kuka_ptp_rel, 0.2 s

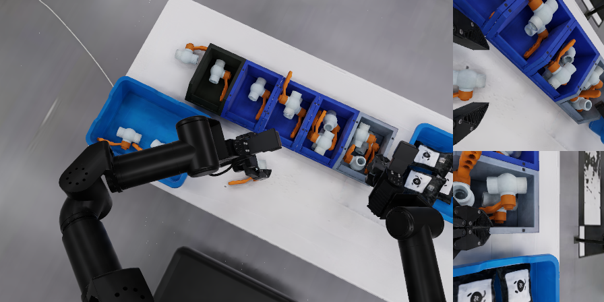R joints -50 -29 55 -72 -85 40 -42, 621 -171 70, 57 1 -82, 2 -100 0, 3. L joints -49 50 -61 -106 61 60 -1, 471 136 95, 32 -38 -86, -75 -66 1, 84. Camera 210 125 1410, 17 8 -98, 45 -89 0

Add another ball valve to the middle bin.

R: GRIP(0.0)
L: PTP_REL {A1 0.08, A2 1.36, A3 -1.20, A4 -1.23, A5 -1.99, A6 -1.71, A7 -2.35}
L: GRIP(84.8)
